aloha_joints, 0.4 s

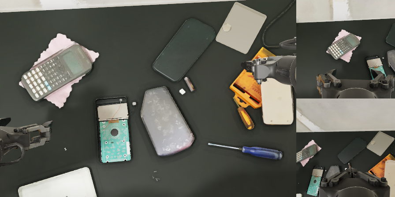R joints 60 10 -107 125 129 -30 29, 433 -203 244, 41 36 -84, 20 -93 -30, 0. L joints 113 11 -50 -135 -113 15 -38, 354 220 198, 48 -22 -85, -17 -97 15, 89. Camera 115 -1 1092, 29 -2 -96, -5 -100 0
[1.971, 0.199, -0.869, -2.358, -1.977, 0.262, -0.657, 1.00, 1.040, 0.170, -1.867, 2.177, 2.246, -0.518, 0.504, 0.00]

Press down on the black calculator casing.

[2.321, 0.792, -1.152, -2.155, -2.493, 0.005, -0.773, 1.00, 0.798, 0.783, -1.794, 1.833, 2.656, -0.379, 0.432, 0.00]
